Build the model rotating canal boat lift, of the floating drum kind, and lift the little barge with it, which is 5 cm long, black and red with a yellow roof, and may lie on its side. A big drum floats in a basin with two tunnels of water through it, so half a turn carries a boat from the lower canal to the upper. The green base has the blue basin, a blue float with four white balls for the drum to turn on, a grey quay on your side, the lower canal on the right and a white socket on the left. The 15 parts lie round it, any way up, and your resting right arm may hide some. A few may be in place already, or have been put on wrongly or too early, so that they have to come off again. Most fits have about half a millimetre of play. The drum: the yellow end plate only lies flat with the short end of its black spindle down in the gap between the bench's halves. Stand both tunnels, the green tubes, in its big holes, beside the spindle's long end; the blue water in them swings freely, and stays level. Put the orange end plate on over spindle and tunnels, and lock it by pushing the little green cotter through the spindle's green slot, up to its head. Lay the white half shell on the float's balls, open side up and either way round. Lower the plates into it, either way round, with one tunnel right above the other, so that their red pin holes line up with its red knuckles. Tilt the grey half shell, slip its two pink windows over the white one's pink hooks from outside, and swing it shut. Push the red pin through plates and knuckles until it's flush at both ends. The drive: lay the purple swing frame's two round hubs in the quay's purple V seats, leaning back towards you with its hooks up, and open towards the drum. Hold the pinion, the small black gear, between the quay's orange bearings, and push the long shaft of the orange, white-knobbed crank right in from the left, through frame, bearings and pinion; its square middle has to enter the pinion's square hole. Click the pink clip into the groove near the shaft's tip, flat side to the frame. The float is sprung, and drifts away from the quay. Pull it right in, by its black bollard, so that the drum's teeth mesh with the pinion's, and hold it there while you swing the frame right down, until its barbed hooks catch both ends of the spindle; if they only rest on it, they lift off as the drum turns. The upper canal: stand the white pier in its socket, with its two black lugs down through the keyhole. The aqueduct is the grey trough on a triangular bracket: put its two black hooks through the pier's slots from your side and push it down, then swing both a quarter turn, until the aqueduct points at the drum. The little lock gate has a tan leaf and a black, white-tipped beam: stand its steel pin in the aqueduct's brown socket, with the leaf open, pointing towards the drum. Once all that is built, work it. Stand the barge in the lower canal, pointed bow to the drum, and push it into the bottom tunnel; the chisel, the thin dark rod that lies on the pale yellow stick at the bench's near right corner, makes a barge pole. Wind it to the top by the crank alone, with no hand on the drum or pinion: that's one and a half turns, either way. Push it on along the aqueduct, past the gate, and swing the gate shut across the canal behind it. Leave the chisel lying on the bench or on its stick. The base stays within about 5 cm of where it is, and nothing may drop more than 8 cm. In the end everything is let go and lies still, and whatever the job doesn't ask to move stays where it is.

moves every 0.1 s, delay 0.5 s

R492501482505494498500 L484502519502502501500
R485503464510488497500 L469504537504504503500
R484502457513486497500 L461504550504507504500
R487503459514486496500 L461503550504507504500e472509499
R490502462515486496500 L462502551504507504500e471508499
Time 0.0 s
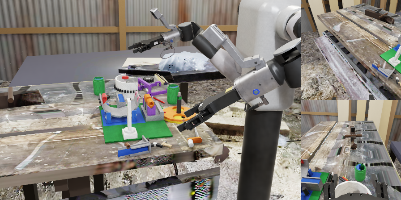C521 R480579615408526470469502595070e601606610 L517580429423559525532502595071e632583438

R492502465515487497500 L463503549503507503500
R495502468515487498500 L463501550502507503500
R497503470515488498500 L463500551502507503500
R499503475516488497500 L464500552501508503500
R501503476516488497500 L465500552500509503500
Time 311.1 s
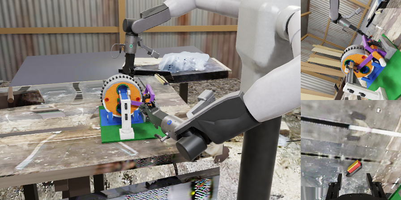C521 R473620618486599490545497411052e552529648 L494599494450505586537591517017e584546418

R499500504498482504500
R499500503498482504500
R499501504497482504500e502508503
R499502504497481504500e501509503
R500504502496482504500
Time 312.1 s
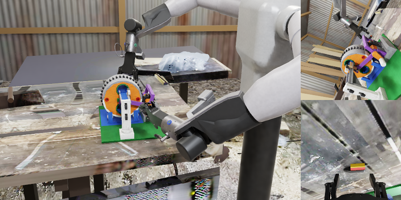C521 R473621619487594469593501463064e555527650 L494599494450505586537591517017e584546418

R500505499501500500500
R500509497502501499500
R500511497
R500507498
R500505499
R499506498
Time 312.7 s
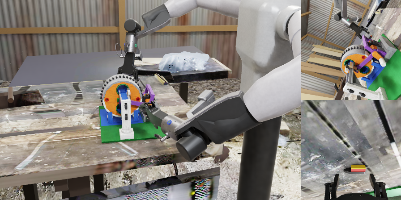C521 R473621620487594467595501468064e554528650 L494599494450505586537591517017e584546418

R499507497
R499507498
R499506498
R499503498500500500460
R499501499500500500460
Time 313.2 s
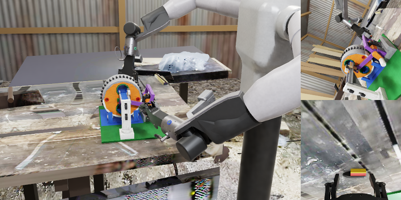C521 R473625619488594469594501467064e553529649 L494599494450505586537591517017e584546418

R499500499500500501460
R500500499500500500460
R500500499500500500460
R500500500500500500460
hold
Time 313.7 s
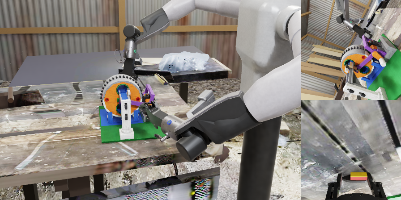C521 R472627618488594469594501467052e552530648 L494599494450505586537591517017e584546418

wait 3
R500492500
R500484500
R499483499496509499490
R499487499493518497490
R500491498491521496490
R499491496490521497490
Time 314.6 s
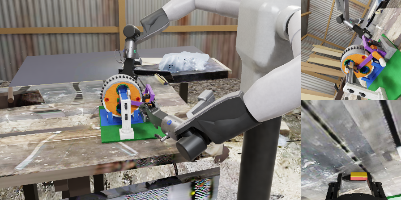C521 R472627618488594469595501467051e552530648 L494599494450505586537591517017e584546418

R500492496489521496490
R501492496488520495490
R500493495487519495490
R501494494487518495490
R501496494486518493490
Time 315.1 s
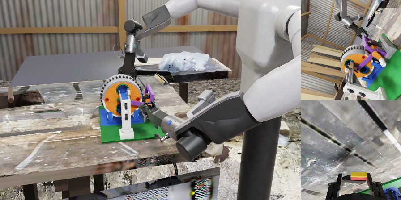C521 R472620617484591463584493446051e556529651 L494599494450505586537591517017e584546418

R501496493485517493490
R500497495486517492490
R501498495486516491490
R501498494485515490490
R501499494485515490490
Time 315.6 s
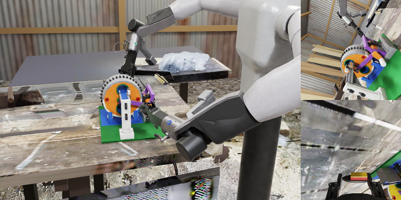C521 R471616614476583450559471424051e561532655 L494599494450505586537591517017e584546418

R500500494485515489490
R501501494485514488490
R501502495486513487490
R501502494486513487490
R500502493486513487490e501510500
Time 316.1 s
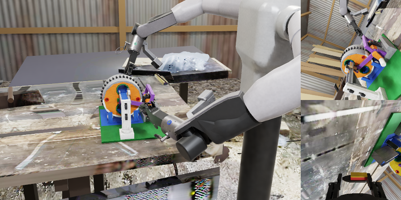C521 R471614610471571436529443423051e563536657 L494599494450505586537591517017e584546418

R501502493487513486490
R501503494487512485490
R501503494487512485490
R501505494487512485490
R503506494487511484490
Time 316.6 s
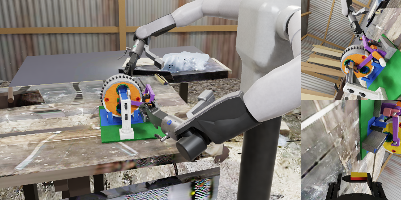C521 R471613606468559426496421439051e563539657 L494599494450505586537591517017e584546418

R502506495488511483490
R502506495489512483490
R502505495489512484490
R502505495489511484490
R502505496490511483490
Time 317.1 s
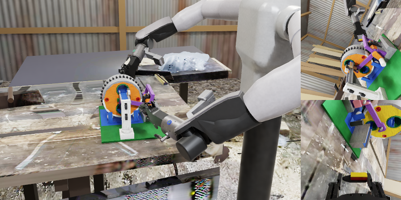C521 R471614603464548420463414465051e563542656 L494599494450505586537591517017e584546418

R502505495490511483490
R502504494490512483490
R501505496491512482490
R502504496491512482490e508504504
R501504497491512483490e509505505
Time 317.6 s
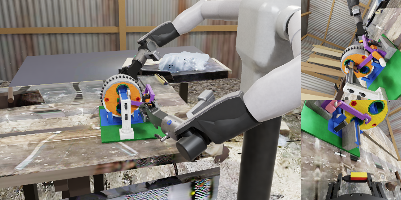C521 R471616601459542419433426494051e563543656 L494599494450505586537591517017e584546418

R502505497490513483490
R502506497491513482490
R502505497492512482490
R501504497492512483490
R500503498493513483490
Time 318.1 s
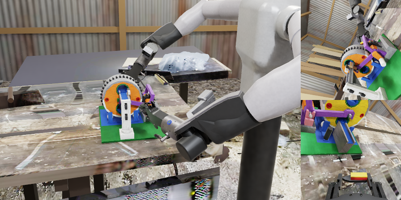C521 R471618599455542421416449520051e564543657 L494599494450505586537591517017e584546418

R501503498493513482490
R500504498496507490490
R500507498
R500508499
R500508500
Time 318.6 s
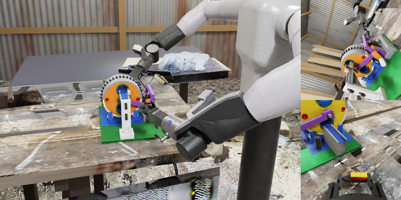C521 R471621598451546426414486549051e567543658 L494599494450505586537591517017e584546418

R500506500
R500505500
R500502500
hold
hold
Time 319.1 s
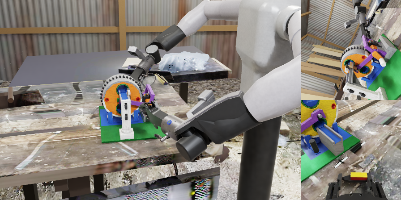C521 R471624597450549428417498556051e567543658 L494599494450505586537591517017e584546418

hold
R499502500499500501490
R500504500
R501507500498500501490
R501506500
R501506500
R501502500
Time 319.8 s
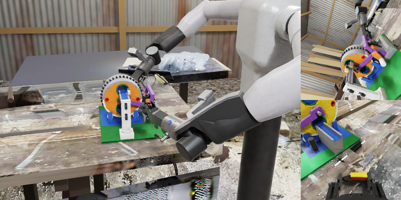C521 R471625597450549428417498556051e566544658 L494599494450505586537591517017e584546418

R501500500499500500514
R501500500499500500508
R500501500500500500506
hold
hold
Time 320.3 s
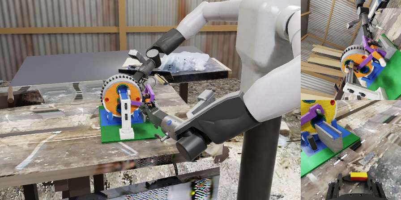C521 R471627598449546427418498557051e565546657 L494599494450505586537591517017e584546418

hold
hold
hold
hold
hold
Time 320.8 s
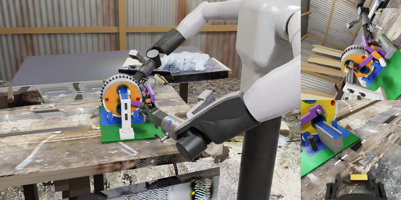C521 R471627597449546427418498557058e566545657 L494599494450505586537591517017e584546418

R504491505
R507481510
R504482508505494501500
R500489503510488503500
R496491499512485503493
R496492499512485502493
R496493499512486503492
R496495499512486503495
R497496498512486502494
R496495498513485502500
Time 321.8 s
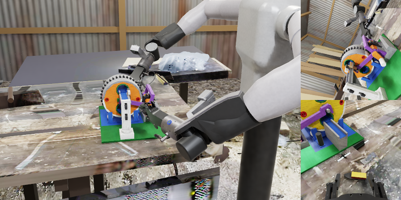C521 R474623600457553427412492546057e567542659 L494599494450505586537591517017e584546418

R497495499513485503494
R496495498512486503500e488498491
R497496498512485502494e488499490
R497495497511485502500
R497496497512485502494
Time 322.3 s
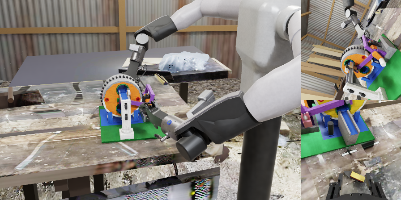C521 R473622600474568431403482518047e560539655 L494599494450505586537591517017e584546418

R497496498512486503495
R498497498512485503494
R498498499513485502500
R497498498513485502494
R498497497512485502495
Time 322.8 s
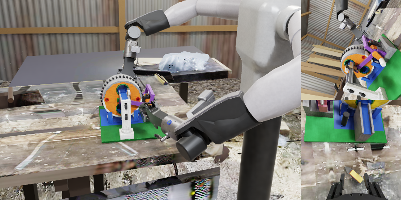C521 R472621600489582444403478487039e553537649 L494599494450505586537591517017e584546418

R498498498512485502494
R498498499513485502500
R498498499513485502500
R498498498512485502500
R498499498512485502500
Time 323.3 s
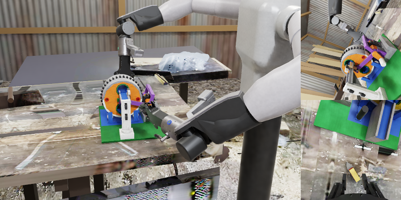C521 R471620600498592462412480457030e546533642 L494599494450505586537591517017e584546418

R498499499513485502500e490485481
R499500498513485502500e491484480
R498499499513485502500
R500499498507491501500
R501499499502497500500
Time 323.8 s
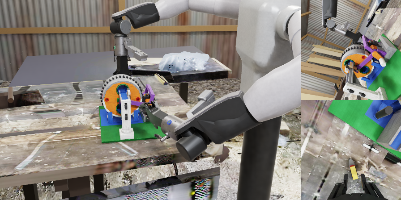C521 R471620600501598481425489434026e541530636 L494599494450505586537591517017e584546418

hold
hold
hold
R500506501
R500511502501499500500
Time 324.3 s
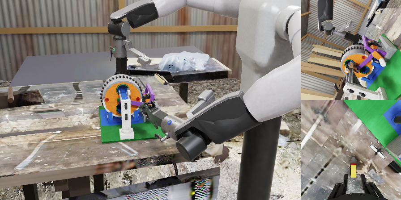C521 R470620599500600501443501418026e537525628 L494599494450505586537591517017e584546418

R501512501
R502510500
R501509500
R500509500
R500508499
R500508499
R501505500
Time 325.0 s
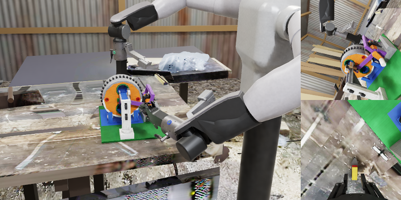C521 R470623600500600502444502417026e537526627 L494599494450505586537591517017e584546418

R501504500500500500486
R500503500500500500486
R501503500500500500478
R500502500500500500485
R500501499500500500489
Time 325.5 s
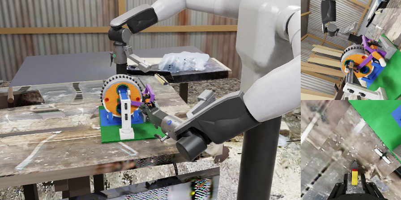C521 R470627600500600502444502417026e536528627 L494599494450505586537591517017e584546418

R501501499500500500490
R501501499500500500490
hold
hold
hold
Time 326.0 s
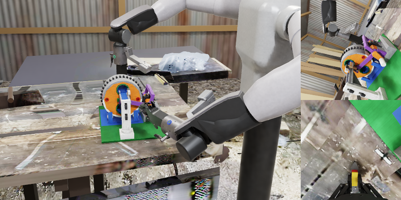C521 R470627600500600503444502417011e536528627 L494599494450505586537591517017e584546418

hold
R501490500
R501479500
R498471496500508501490
R497469490499516501490
R498469481499518501490
R497470476500518501490
R498472467500517501490
R498473464500517501490
R498478462499517501490e494483476
R498482463499517501490e494485473
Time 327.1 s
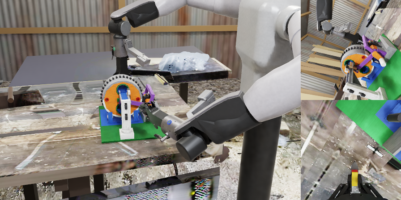C521 R470617598501600502432502427011e537523627 L494599494450505586537591517017e584546418

R497489480501510501490
R498494480501510500490
R499497478500514500490
R500498480500510500490
R499504486500510500490
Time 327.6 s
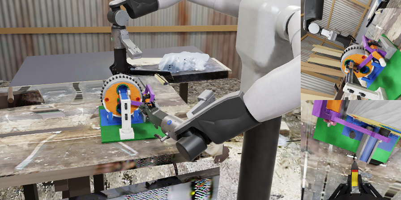C521 R470606581501600501411501454011e535517620 L494599494450505586537591517017e584546418

R499508487500512500490
R500509488499511500490e498500489
R501508492499505500490e499498492
R500506496
R500506498
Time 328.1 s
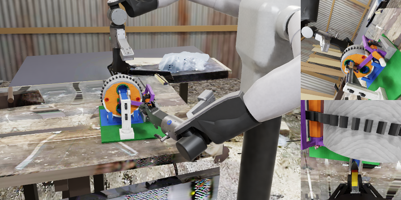C521 R470604572501600502404501473011e533516613 L494599494450505586537591517017e584546418

R500507498
R500506498
R500506497
R500505498
R500503499
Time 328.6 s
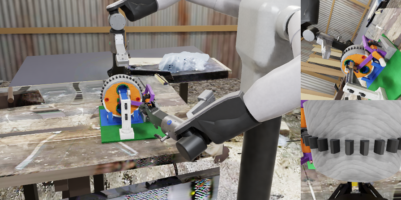C521 R470608568501600501401501484011e532517609 L494599494450505586537591517017e584546418

hold
hold
hold
R499501499
R499504499
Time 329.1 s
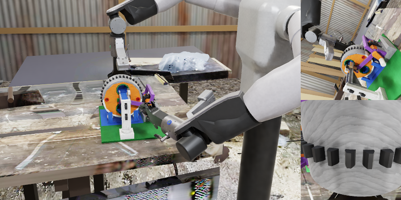C521 R470612567501600501401501483011e532518609 L494599494450505586537591517017e584546418

R499506499
R500506499
R500504499
hold
R500500500500501500514
R500500500500501501507
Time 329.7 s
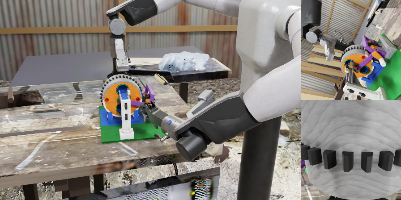C521 R470613567501600501401501484011e532519608 L494599494450505586537591517017e584546418

hold
hold
hold
hold
hold
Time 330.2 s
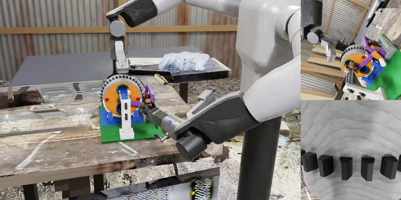C521 R470614567501600501401501485015e531520608 L494599494450505586537591517017e584546418

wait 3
R499480500 L505509508501502493510
R499460499 L509517515503503486510
R488455510495497506500 L514521521503505483513
R479463522490493511500 L515522521503505483508
R482473542490493512500 L515521520503505483500
R489478550490494511500 L515521520503505483500
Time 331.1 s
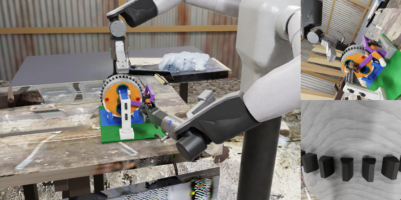C521 R470613567500600502401501485018e532519610 L494599494450506586539591517018e583546418

R497485555491495508500 L512519521503504483500
R502490558493496507500 L510518521503504483500e489508507
R506495558495497506500 L506513518502504487500e491508506
R509496558495498505500e533517543 L501509514502503490500
R512499557496498503500e532520538 L500505510501502492500
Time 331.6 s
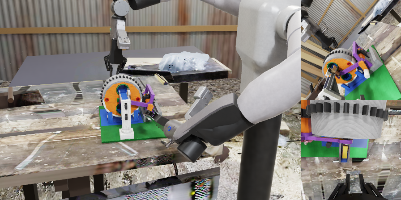C521 R464596577487599489404485476018e539512623 L500610503459515590565574518032e579547420

R515502555496498502500 L501504509501502494500
R517505554497498501500 L500503506501501496500
R518506555498499501500 L500503504
R519508556 L500501502
R521509555500500499500
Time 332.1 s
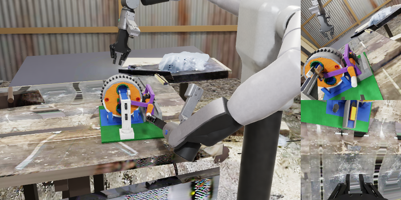C521 R465592606477595478409471471018e555515646 L503616511468519593582555517033e574549423

R523510554
R524512553501500498500
R526515551501500496500
R527516550502500495500
R531519548503501494500e514513507 Le504504499
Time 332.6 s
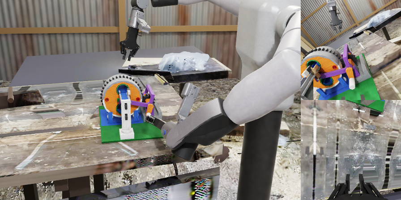C521 R474594632476593473411468468018e568522658 L503617513470520593585551516033e572550424

R533522546504502494500e514513506 Le504505499
R529521534503502494500
R525519524503501494500 L501501498
R521516518503500494500
R520515517503501494500
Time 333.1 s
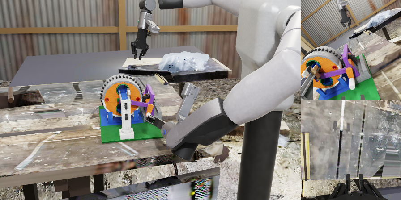C521 R487601657481595475410473466018e577527663 L503617514471520593585551516033e572550424

R519516511504501494500
R520519506504501493500
R518517502503501493500
R517515502503501494500
R513512501503500496500
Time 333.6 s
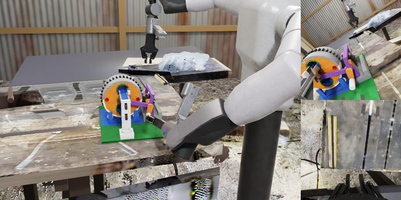C521 R499609670490598481407484467018e581530664 L503617514470520593585551516033e573551424

R511510501502500496500
R507507501
R505505501
R503503501
R502502501
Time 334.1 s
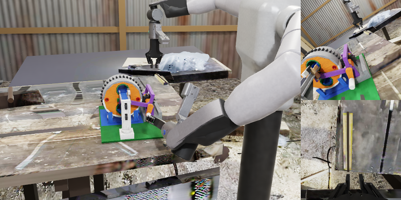C521 R507616673498599487405494468018e582531665 L503617513470520593585551516033e573551424

R502501501
R502501500
R502501500
hold
hold
